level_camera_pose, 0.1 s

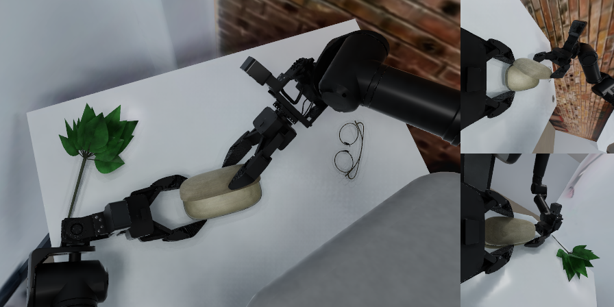R -7 769 179, -67 36 -65, -18 77 61, 77. L -62 828 144, 88 37 28, 26 11 -96, 73. Camera 840, 0 96 29, 100 0 0
R498692295433536435482577561077 L484707286588537528526511404073

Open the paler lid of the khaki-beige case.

R498692296435529430486586549060 L484707286588537528526511404055
